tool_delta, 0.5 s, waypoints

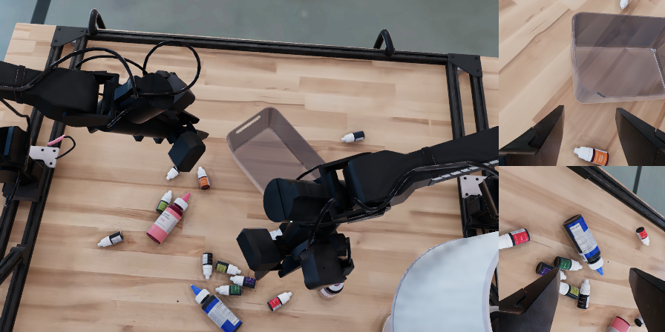R 44 747 127, -46 78 -43, -80 -57 -18, 46. L -87 757 390, 65 72 25, 51 -17 -84, 35. Camera 912, 1 92 38, 100 -1 0

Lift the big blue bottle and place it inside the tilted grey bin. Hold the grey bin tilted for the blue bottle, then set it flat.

R489522589536498448497 L523501534520479496495
